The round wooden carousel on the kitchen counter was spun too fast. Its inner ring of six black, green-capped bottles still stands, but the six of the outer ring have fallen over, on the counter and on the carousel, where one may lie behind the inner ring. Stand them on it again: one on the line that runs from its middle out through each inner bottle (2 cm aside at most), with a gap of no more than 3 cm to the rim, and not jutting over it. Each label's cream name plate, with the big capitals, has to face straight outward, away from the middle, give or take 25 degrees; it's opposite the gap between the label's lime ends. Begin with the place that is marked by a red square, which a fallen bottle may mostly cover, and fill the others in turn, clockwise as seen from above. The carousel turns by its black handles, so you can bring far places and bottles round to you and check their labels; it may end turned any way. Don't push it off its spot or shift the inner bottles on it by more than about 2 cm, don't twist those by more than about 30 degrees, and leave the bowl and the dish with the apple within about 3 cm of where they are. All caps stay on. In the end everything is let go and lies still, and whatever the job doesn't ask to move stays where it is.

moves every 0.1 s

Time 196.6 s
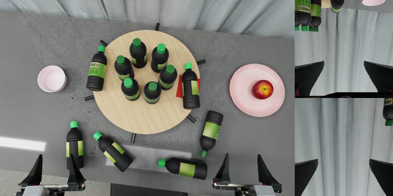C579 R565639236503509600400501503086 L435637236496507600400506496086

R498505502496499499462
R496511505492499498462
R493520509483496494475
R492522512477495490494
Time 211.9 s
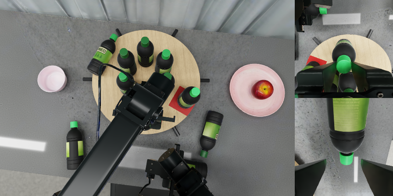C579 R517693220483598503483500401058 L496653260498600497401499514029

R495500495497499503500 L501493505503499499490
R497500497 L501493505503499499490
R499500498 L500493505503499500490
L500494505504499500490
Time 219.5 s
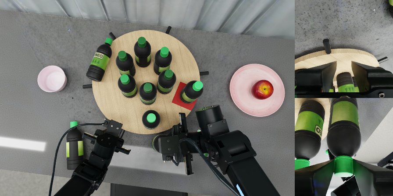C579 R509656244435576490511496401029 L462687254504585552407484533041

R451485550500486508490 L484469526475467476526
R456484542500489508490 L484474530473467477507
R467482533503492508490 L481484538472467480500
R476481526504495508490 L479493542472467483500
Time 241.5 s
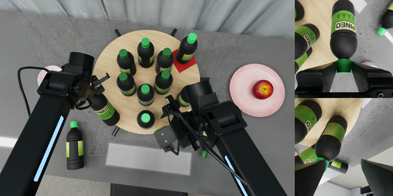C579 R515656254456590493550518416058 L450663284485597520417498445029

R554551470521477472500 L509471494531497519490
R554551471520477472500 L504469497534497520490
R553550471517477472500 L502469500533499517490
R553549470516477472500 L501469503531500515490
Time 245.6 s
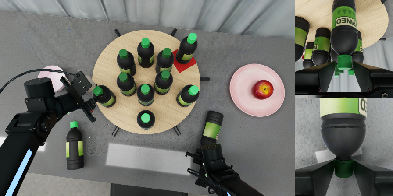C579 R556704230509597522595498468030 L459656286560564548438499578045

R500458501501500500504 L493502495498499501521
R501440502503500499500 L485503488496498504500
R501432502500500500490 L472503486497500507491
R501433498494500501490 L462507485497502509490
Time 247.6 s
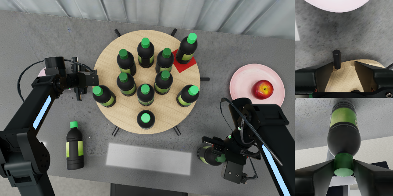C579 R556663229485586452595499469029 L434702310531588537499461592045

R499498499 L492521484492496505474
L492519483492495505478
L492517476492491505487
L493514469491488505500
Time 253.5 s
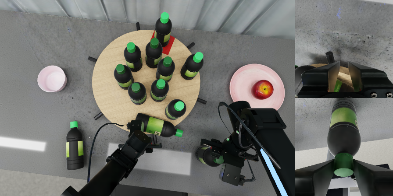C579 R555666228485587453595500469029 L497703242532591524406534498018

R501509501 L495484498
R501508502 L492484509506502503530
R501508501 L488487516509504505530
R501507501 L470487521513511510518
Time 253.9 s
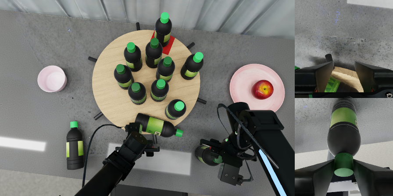C579 R555668228485588455595500469029 L494701240531593522405531502046

R501506501 L456482526517517513500
R501504501500501500530 L444476535519524514500
R501503501499501500530 L439474541518528514500
R503496505500500499521 L438476546515530511500
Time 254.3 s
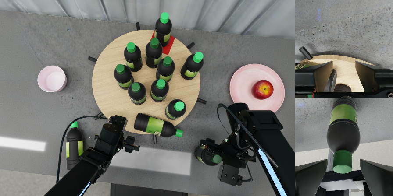C579 R555668227484587453595501468056 L473695249524593528406516529047

R505491511 L441479549513531509500
R509486521503505497500 L444488548512531505500
R513485528504509496500 L445497545510532502500
R514500541506518496500 L455510527506530496500
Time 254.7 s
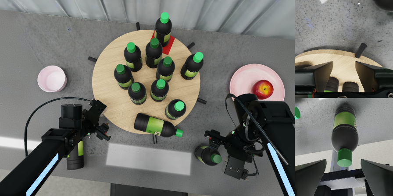C579 R557662235482589457592500461058 L452693263533591526420511560047

R513515549506525497500 L464517514505528491500
R511526559508531500500 L477513505503521491500
R510527565509534502500 L485503506503514492500
R509528565509534506500 L493496508504508496500
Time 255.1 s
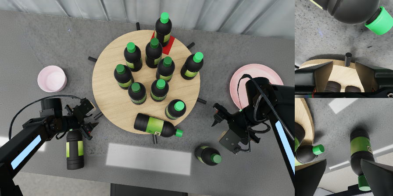C579 R559668254466590473572506430058 L444698263549585518436521574047

R509529563508533509500 L496497506504504500500
R509528555506527510500 L497497506504503502500
R509527548505522509500 L497497507504502502500
R507520535504514506500 L496497507504502502500
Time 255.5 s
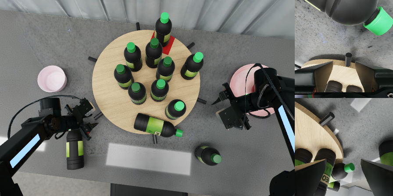C579 R561677271449586489545516412058 L444698263550585517438522575047

R506515526503508503500 L496497507504501502500
R504509517502504501500 L497497506503501502500
R503508510 L497498505
R503506506 L497498504
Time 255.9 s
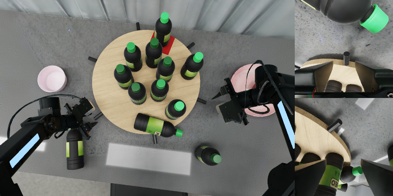C579 R561678275447584492541517410058 L443697264549585518439519576047

R503506505 L498499502
R503506505
R503507505
R503506505
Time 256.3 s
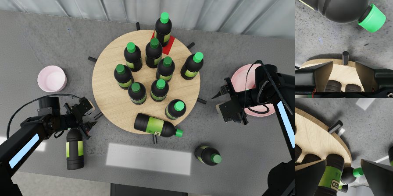C579 R562679276447584493540518410058 L443697265549585519438518577047

R502504503
R501502502
hold
hold
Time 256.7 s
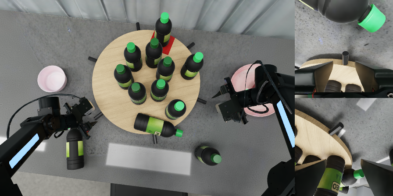C579 R562680276447585494540518410058 L443697265549585519438518577047

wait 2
R501503504503500500500 L504505501
R501505507506500502500 L507511502
R502508511511499504500 L511518503
R501509515515499507500 L512523502
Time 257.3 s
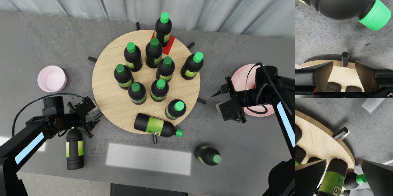C579 R563683279445583501539527412058 L445701266549585519439517577047

R501508515514498506500 L511520502
R500505513511498504500 L509516503
R498503507506499502500 L505511502500499499485
R498501502 L503508500499499499485
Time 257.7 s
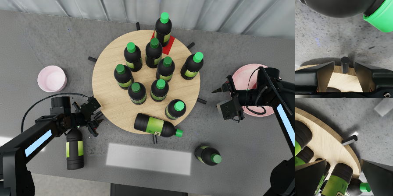C579 R563685283441580510538538416058 L448706267549585520439517577038

L502505499499499499468
R498499500 L502503498498499499476
R498499500 L502503498499499500486
R498499500 L502503497498500499494
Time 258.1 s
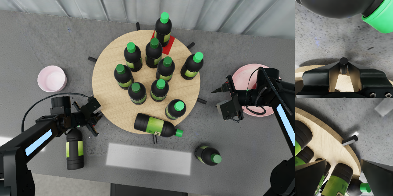C579 R563685283441580510538538416058 L447706268548585520438517577016

L502503497498500499494
L503502497498500499494
L504502495499499499490
L506502493499497499490
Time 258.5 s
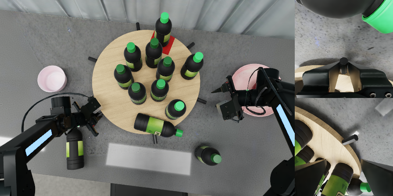C579 R563685283441580510538539416058 L447706268548585521438516577016

L511502487499494499490
L515502482498491499490
L521502477498487499504
L525502475498485499500
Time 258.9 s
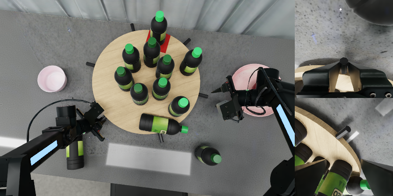C579 R563685283441580510538539416058 L453706262545585527429516569016

L527502475498485499490
L527501477498485499490
L527501479498485499504
L528501480498485499500
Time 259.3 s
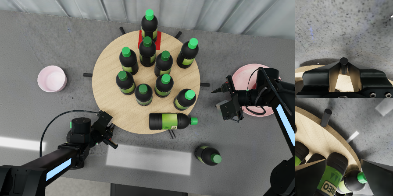C579 R563685283441580510538539416058 L462706255540585535418516554016

L528501482498485499490
L528501483499485499490
L529501485499485499504
L529501486499485499500
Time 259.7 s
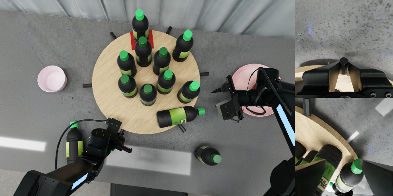C579 R563685283441580510538539416058 L472706249533585541409516538016

L528501488499486499490
L527501490499486500490
L523501492499488500504
L519501494500490500500
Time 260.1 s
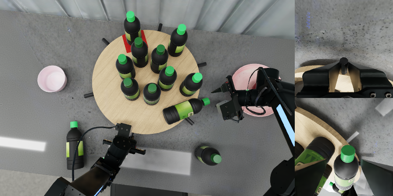C579 R563685283441580510538539416058 L482706246525585546404516523016

L512501496500493500490
L508501498500495500490
L503501499499498500524
L501501500499499500524
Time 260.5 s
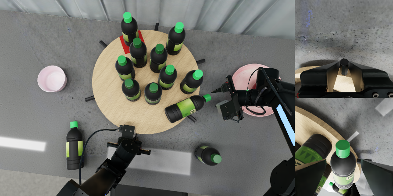C579 R563685283441580510538539416058 L485707245524586545403517518028

L499500501500499500519
L499497504
L499497504
L498497504
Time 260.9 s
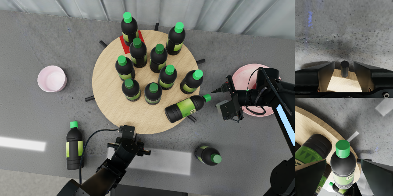C579 R563685283441580510538539416058 L485707244524586545403518518039

L498497505
L496490500
L494482494
L487475498500507505508
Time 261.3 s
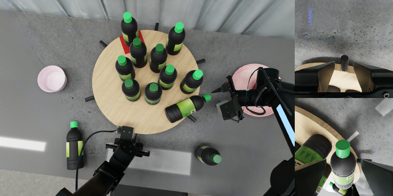C579 R563685283441580510538539416058 L484702244524585546403517519041

L482473504498514509508
L473477525496522510505
L469483541494527509500
L461487551494530507500
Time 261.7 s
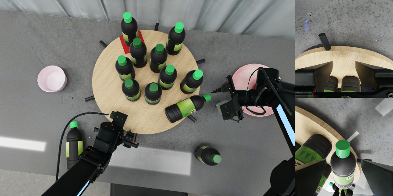C579 R563685283441580510538539416058 L473693257525589538409508540047

L460490551494532505500
L455493547494534503500
L453493544494534501500
L449500536495535497500
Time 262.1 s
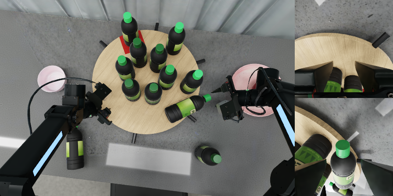C579 R563685283441580510538539416058 L453690279532592524429507570047

L445506529495536494500
L451517515496533491500
L460522504497530488500
L478518497497522488500
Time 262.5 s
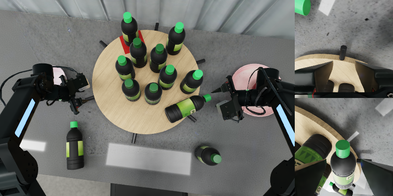C579 R563685283441580510538539416058 L432696287545589508458514590047

L491510496497515489500
L501501497498508492500
L505499496498503494500
L506499495498501496500
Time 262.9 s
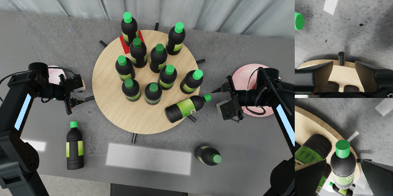C579 R563685283441580510538539416058 L430697287550586503467516593047

L505499496498500496500
L505499497498500497500
L505500497498500497500
L503500498
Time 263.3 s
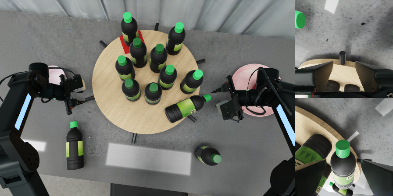C579 R563685283441580510538539416058 L431697286552585502468518593047

L502500498
hold
hold
hold
R497505502
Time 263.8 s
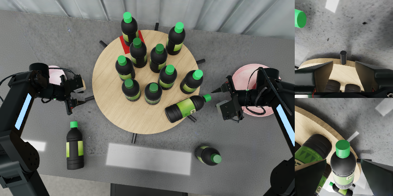C579 R563685283441580510538539416058 L431697286553585501468519593047

R494511504500499500500
R487521506
R482528506499499501500
R484524505
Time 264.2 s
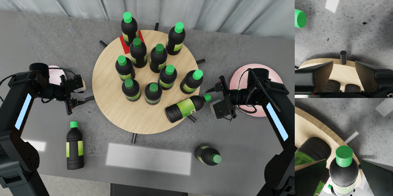C579 R558692285440580509540539417058 L431697286553585501468519593047

R489518503
R496510502499501500465
R498506501499501500465
R499504500499501500478
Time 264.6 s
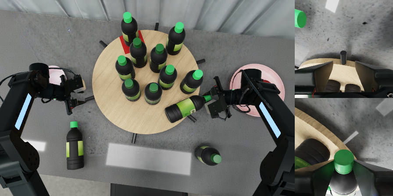C579 R555695285440580509540539417030 L431697286553585501468519593047

R500503500499501500493
R501495497499501499493
R501488494500501499493
R500467483
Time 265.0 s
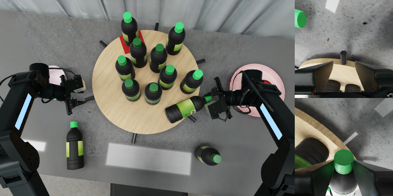C579 R556693283442581509540538417030 L431697286553585501468519593047

R498449476499499502490
R491438477493500501490
R484437481487501500490
R474441491482503493490
